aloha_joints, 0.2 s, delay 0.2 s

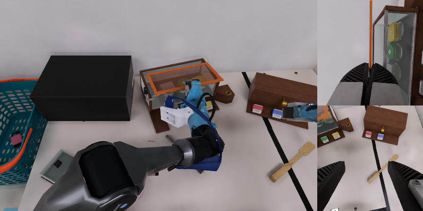R joints -14 51 -59 1 67 -2, 229 -335 390, 58 -11 -81, -17 -98 1, 80. L joints -63 135 -96 -81 -63 -37, 442 -110 283, 99 1 -15, -15 -4 -99, 3. Camera -15 15 752, 63 -4 -77, -6 -100 0
[-1.107, 2.349, -1.675, -1.420, -1.096, -0.647, 0.03, -0.249, 0.884, -1.032, 0.021, 1.170, -0.043, 0.83]

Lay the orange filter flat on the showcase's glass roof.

[-1.092, 2.369, -1.663, -1.401, -1.095, -0.685, 0.00, -0.249, 0.884, -1.032, 0.021, 1.170, -0.043, 0.83]
